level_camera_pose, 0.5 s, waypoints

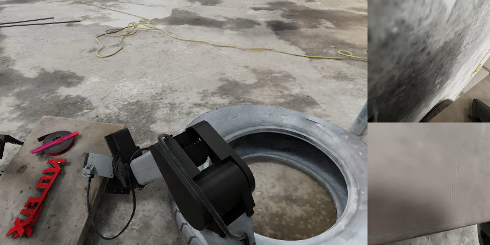R -199 571 549, -45 63 63, 11 -66 74, 85. L -508 579 600, 61 60 52, 10 -71 70, 85. Camera 630, 0 59 81, 100 0 0
R450643387455563563511434574085 L373645400561560552510429570085

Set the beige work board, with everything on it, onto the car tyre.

R445638384452561564511433573092 L379640401565555553509426567090
